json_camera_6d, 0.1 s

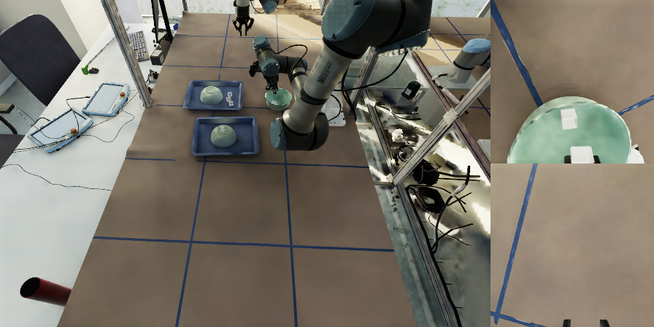R -12 -836 1626, 0 59 81, 98 -17 13, 30. L 166 -403 1391, 31 47 83, 38 -86 34, 22. Camera 999, 0 -59 -81
{"right": {"position": [-0.012, -0.836, 1.626], "rotation": [-0.215, -0.790, 0.575, 0.977, -0.174, 0.126], "gripper": 0.030}, "left": {"position": [0.166, -0.403, 1.391], "rotation": [-0.869, -0.209, 0.448, 0.382, -0.860, 0.338], "gripper": 0.022}}

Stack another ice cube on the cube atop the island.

{"right": {"position": [-0.012, -0.836, 1.626], "rotation": [-0.215, -0.790, 0.574, 0.977, -0.175, 0.126], "gripper": 0.030}, "left": {"position": [0.164, -0.405, 1.389], "rotation": [-0.869, -0.208, 0.449, 0.380, -0.862, 0.336], "gripper": 0.000}}
